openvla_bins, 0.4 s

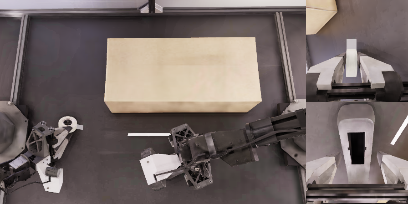R 92 144 722, -1 29 96, -37 -89 27, 60. L -243 87 786, 53 -42 74, -19 79 59, 18. Camera 815, -1 -28 -96

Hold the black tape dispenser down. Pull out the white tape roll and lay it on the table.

129 130 133 130 128 126 255 128 128 128 128 127 128 130
